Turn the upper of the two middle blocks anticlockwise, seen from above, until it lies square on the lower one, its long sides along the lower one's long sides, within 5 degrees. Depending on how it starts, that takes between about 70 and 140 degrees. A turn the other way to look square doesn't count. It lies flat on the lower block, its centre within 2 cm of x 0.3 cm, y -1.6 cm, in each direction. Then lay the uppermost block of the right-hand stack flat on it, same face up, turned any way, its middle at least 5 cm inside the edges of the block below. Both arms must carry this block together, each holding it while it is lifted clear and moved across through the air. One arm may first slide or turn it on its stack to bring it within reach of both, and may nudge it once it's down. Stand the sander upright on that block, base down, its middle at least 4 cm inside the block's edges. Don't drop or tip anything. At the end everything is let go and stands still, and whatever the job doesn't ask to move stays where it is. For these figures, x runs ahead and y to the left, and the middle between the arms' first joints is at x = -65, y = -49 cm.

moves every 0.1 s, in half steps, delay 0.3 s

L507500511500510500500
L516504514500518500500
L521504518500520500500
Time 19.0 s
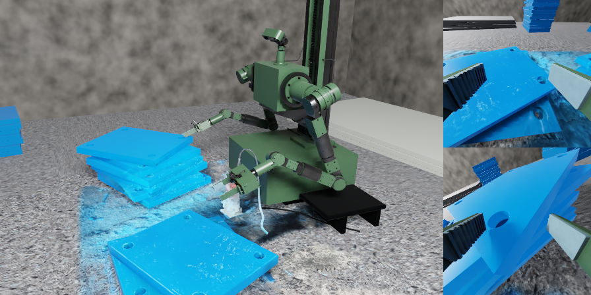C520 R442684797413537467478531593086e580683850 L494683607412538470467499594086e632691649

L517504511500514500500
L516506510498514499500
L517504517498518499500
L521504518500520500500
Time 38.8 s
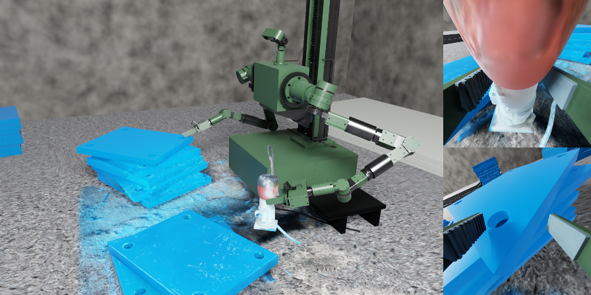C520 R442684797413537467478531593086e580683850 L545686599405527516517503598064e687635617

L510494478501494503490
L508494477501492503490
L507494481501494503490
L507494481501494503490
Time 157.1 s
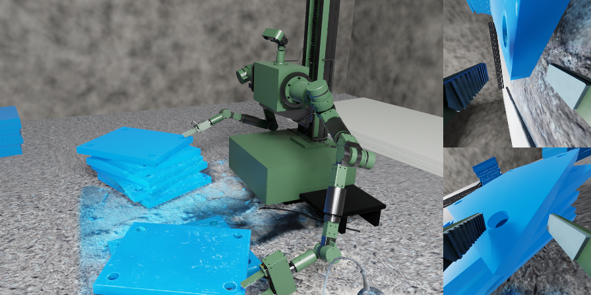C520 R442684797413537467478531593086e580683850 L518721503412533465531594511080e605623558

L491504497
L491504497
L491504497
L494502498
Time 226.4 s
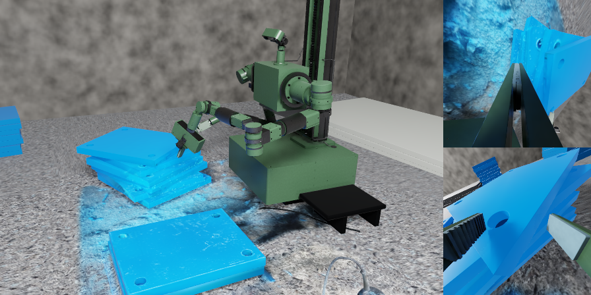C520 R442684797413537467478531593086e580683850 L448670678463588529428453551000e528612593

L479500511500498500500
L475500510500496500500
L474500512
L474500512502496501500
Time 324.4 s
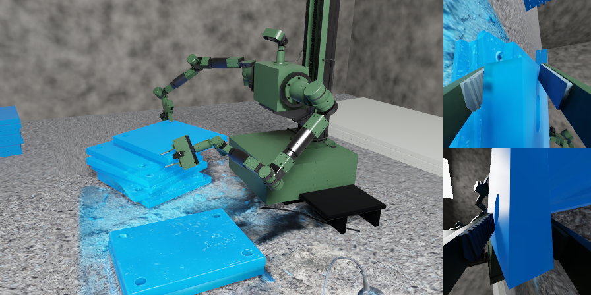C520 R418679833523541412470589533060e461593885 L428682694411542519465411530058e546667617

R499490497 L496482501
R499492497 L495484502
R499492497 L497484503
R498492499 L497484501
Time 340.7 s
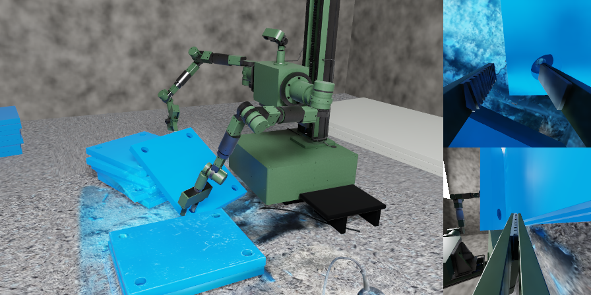C520 R430679804523542412470589535000e462582885 L459729647466589530567500575058e523595596

hold
hold
hold
L498502499
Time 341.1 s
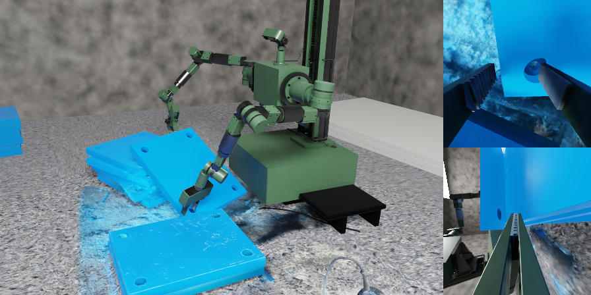C520 R430679804523542412470589535000e462582885 L460727649466589531567499574058e523594596

L497506497
L499506497
L499506497
L500506500
L499504502
L499504502
hold
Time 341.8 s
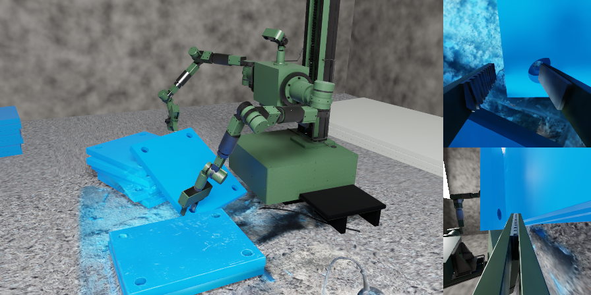C520 R430679804523542412470589535000e462582885 L459728648466589531566500575058e523595596

L498504499
hold
L498502499
L499504502
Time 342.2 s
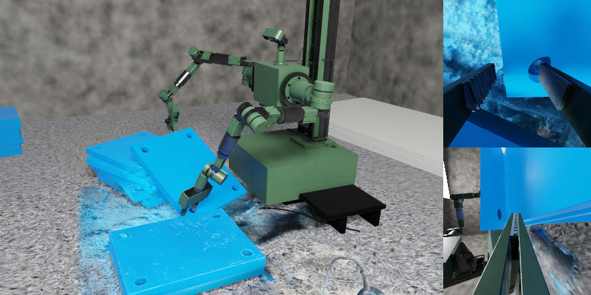C520 R430679804523542412470589535000e462582885 L459729648466589531567499574058e523595596

L499504502
L498504499
L498504499
L497506501
L497506501
L497506501
L497508501
L497510503
L497510503
L500500500500500500500
L500500500
L498504512
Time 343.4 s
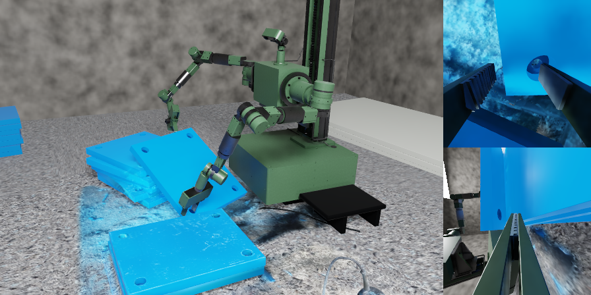C520 R430679804523542412470589535000e462582885 L459729647466589531567500574059e523595596

L505498504
L505490508
L506492502
L501496498
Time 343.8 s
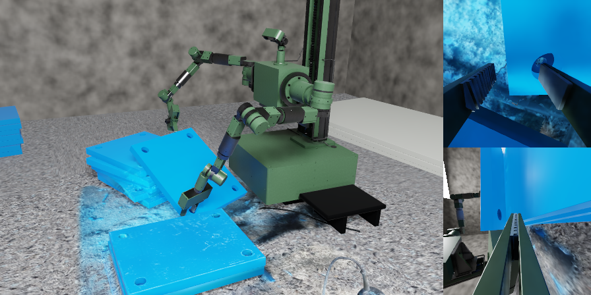C520 R430679804523542412470589535000e462582885 L460729646466589531567500574059e523595596

hold
hold
L501492498
L505482498
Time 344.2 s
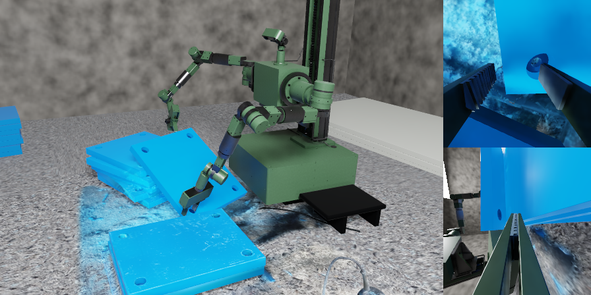C520 R430679804523542412470589535000e462582885 L461728647467589532567499574059e523594595

L505476493500498500506
L505474491500498500506
L505472491
L505472493
L503482497
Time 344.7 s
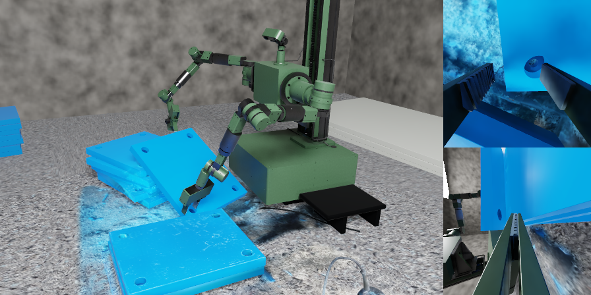C520 R430679804523542412470589535000e462582885 L461723647467589532567499574064e524590594

L504482495500500500505
L507476494500500500505
L507472494
L508472495
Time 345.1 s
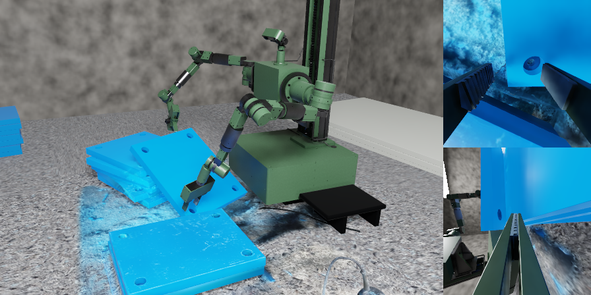C520 R430679804523542412470589535000e462582885 L463719646466589532567499574067e526585593

L508472495
L507476494
L510478497504496499500
L515476501509490499500
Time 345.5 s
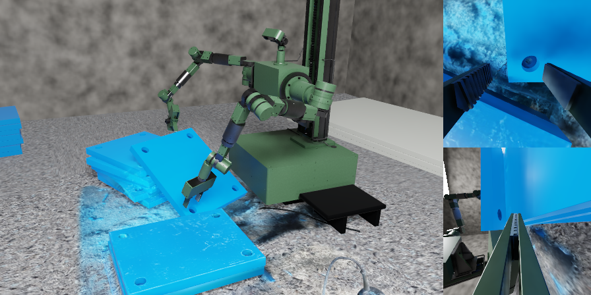C520 R430679804523542412470589535000e462582885 L464713645466589532567499574069e528581592

L516476502511488498500
L511484500509492499500
L513492505511488498500
L521494512518482498500
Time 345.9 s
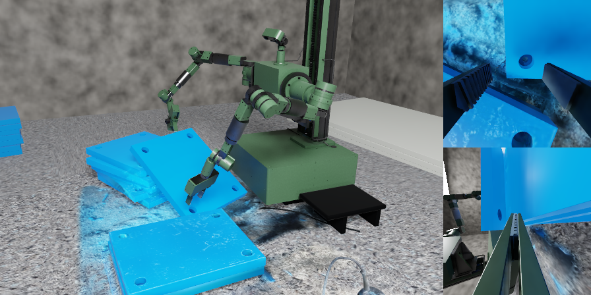C520 R430679804523542412470589535000e462582885 L468709644466588534563495578069e532579587

L521498512516484497500
L522498510517484495500
L523496513518482496500
L520498509516484497500
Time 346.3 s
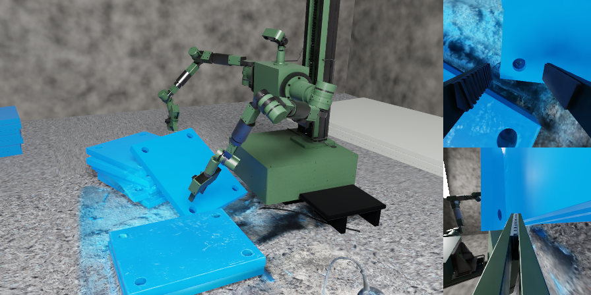C520 R430679804523542412470589535000e462582885 L471707646463584539554486583069e538582580

L520498509516484497505
L525496513520480497505
L522498510518482496500
L522500510517484495500
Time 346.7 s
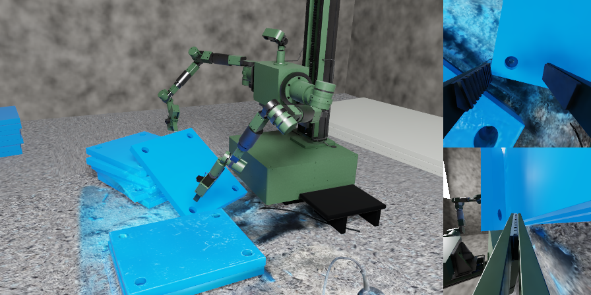C520 R430679804523542412470589535000e462582885 L475706649460580545544474586072e546590573

L523498513518482496500
L524500511516484497500
L524500509516484497500
L526498512518480496500
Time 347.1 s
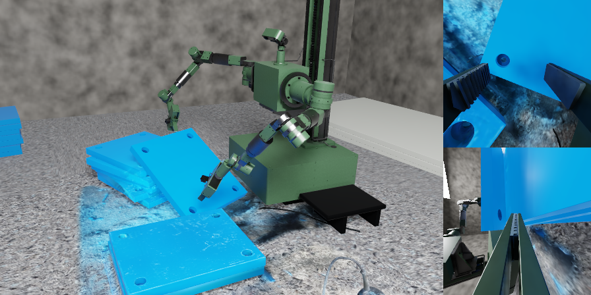C520 R430679804523542412470589535000e462582885 L479705652455574550531461586074e557600566

L522500510517482495500
L524500511516484497500
L523498513520482499500
L524502511518484496500
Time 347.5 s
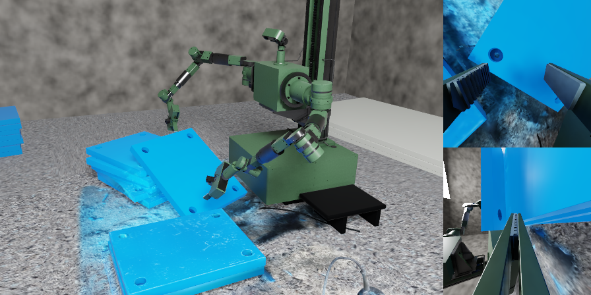C520 R430679804523542412470589535000e462582885 L484704654450569553519450584074e568611562

L524502511517484495500
L525498513518482496500
L526500512517484495500
L526502512517484495505
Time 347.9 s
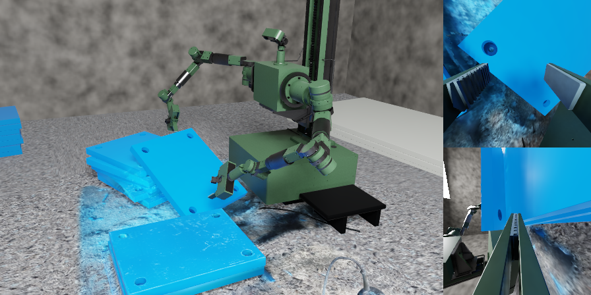C520 R430679804523542412470589535000e462582885 L488703657445563555508439579074e580623561

L525500513518482496505
L526502512516484497500
L526506512518482496500
L527508512521480495500
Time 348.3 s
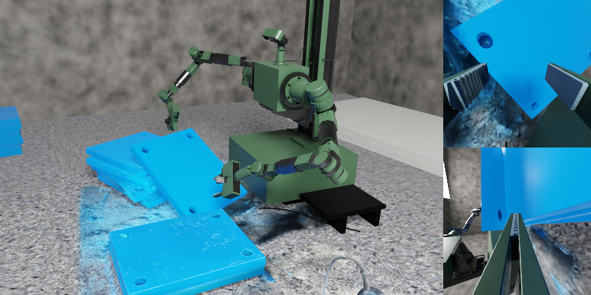C520 R430679804523542412470589535000e462582885 L492702660439557555497429570078e592633563

L522510510514486497500
L515518506514486497500
L511524504517484495500
L516532504517484495500
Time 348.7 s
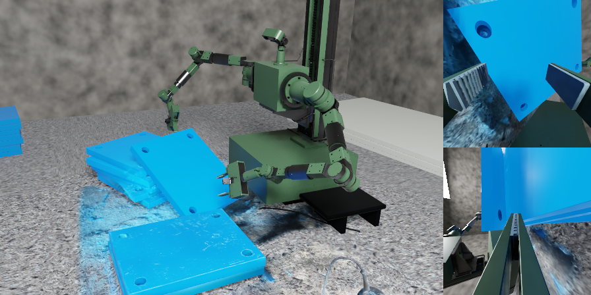C520 R430679804523542412470589535000e462582885 L497703662434551554488421560078e605644567

L513530505516486497505
L511532504514486497505
L509530503514488497500
L510528502513490498500
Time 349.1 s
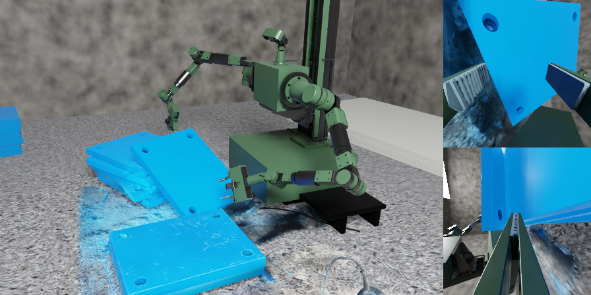C520 R430679804523542412470589535000e462582885 L499708662428547552480415549082e615653574

L506518500507492498500
L506516502507492498500
L504518501509492499500
L508522503510492497500
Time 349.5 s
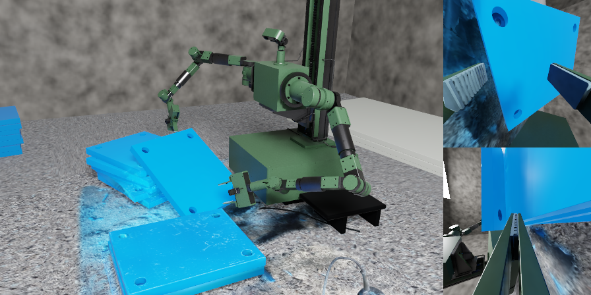C520 R430679804523542412470589535000e462582885 L500713662425544550475412540083e623661582

L506518502508494496500
L504516499507494498500
L503514499506494500500
L504512501507494498500
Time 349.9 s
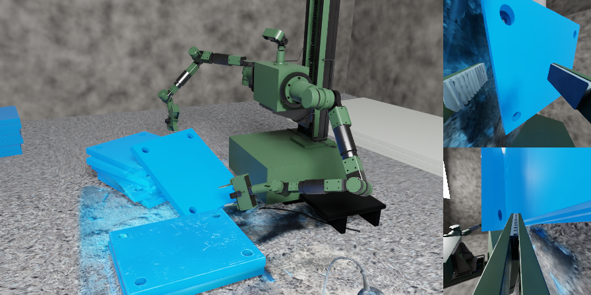C520 R430679804523542412470589535000e462582885 L500715662423542548472410534083e627665587

L503508503
L502508501503496499500
L502508501504496499500
L504510501
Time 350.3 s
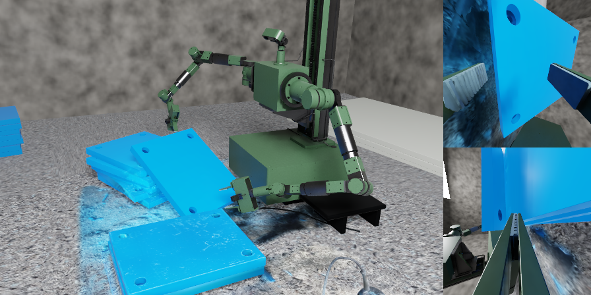C520 R430679804523542412470589535000e462582885 L501718662421540547470409528083e631668591

L504510501504496499500
L502508501504494499500
L502508501504496499500
L502510501504496499500
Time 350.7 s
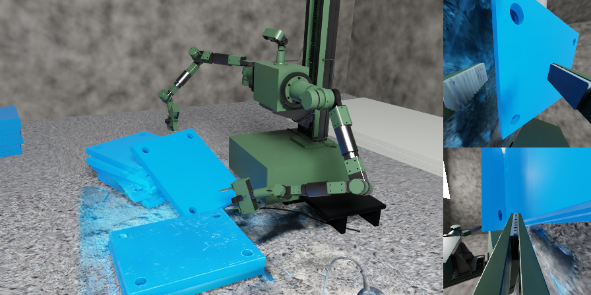C520 R430679804523542412470589535000e462582885 L501720662420539545469408525083e633669594

L502510501504496499500
L504510501504496499500
L503508499503496499500
L502508501503496497500
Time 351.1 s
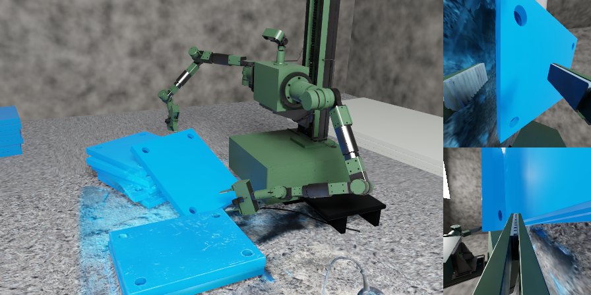C520 R430679804523542412470589535000e462582885 L502721662419538544468408521083e635671598

L502506501
hold
hold
hold
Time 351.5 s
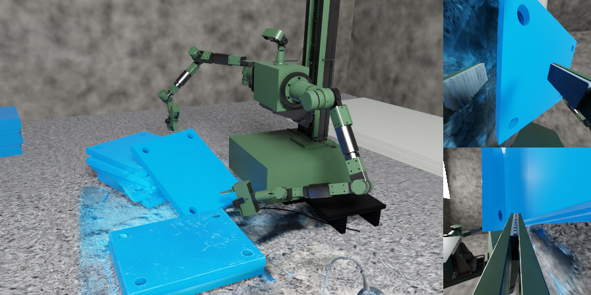C520 R430679804523542412470589535000e462582885 L502722662418538543467407518083e637672600

hold
R501502503501502504500e506498507
R505502508500506513500e519492524
R509502516498510523500e539490544
R515502523497516531500e558490564
R525502526497520537500e577490575
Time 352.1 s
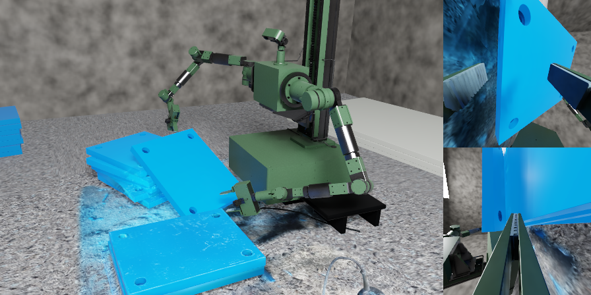C520 R430679804521543412468588535000e463582887 L502723662418538543467407518083e637672600

R533500525500520540500e590494580
R542498520504522542500e601502580
R549494512506520541500e607510575
R554492505508518537500e606518565
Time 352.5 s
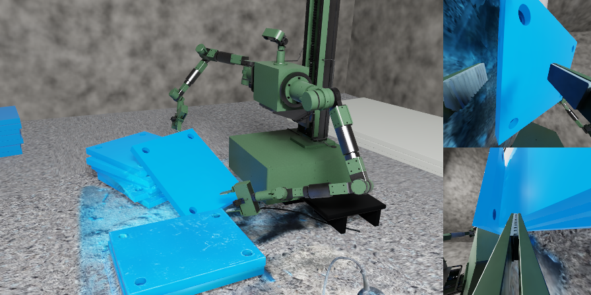C520 R436680809497544410448576539000e479580901 L502723662418538543467407518083e637672600

R552490498508516531500e598522553
R550488493506512524500e585524542
R539488491506508519500e564520528
R523494496505506510500e539512516
